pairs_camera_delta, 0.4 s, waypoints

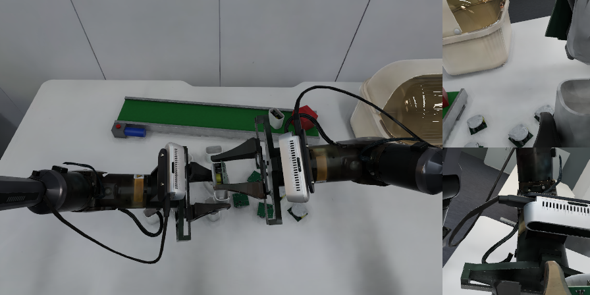R 0 38 437, -99 10 6, -8 -97 22, 37. L 0 80 517, 96 4 29, 8 92 -39, 46. Camera 677, 0 -58 -82

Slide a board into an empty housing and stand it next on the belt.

R: position x=+13 y=+12 z=-21 rotation rx=+3.6 ry=-0.6 rz=+4.8 grip=-37 | L: position x=+12 y=+3 z=-19 rotation rx=+1.9 ry=+3.3 rz=+2.5 grip=-45
